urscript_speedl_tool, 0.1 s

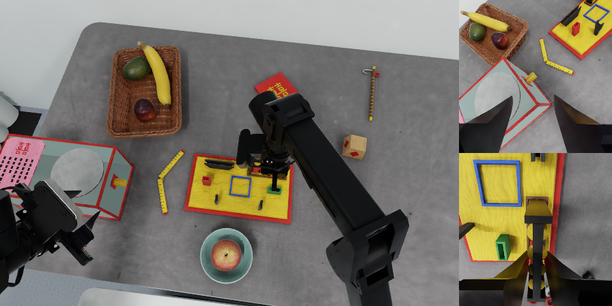R 115 696 253, 5 100 -1, 12 1 99, 17. L -271 554 122, 25 76 59, 66 32 -68, 49. Camera 765, 0 92 38, 100 0 0

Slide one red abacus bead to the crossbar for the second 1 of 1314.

speedl(in_tool([-0.002, -0.004, 0.006, 0.00, 0.00, 0.00]), a=5) # right
rq_move(174) # right
speedl(in_tool([0.000, 0.000, 0.000, 0.00, 0.00, 0.00]), a=5) # left
rq_move(111) # left
